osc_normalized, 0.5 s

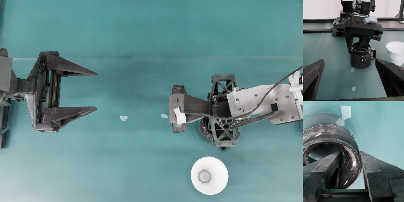R -6 -146 52, 16 2 -99, 99 1 16, 18. L 1 123 202, 2 -100 1, -100 -2 0, 62. Camera -178 -5 802, 26 2 -97, 1 -100 -1

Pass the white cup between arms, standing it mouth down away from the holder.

[-0.001, 0.000, -0.001, 0.000, -0.002, -0.001, 0.11, 0.000, 0.000, 0.000, 0.000, 0.000, 0.000, -0.83]
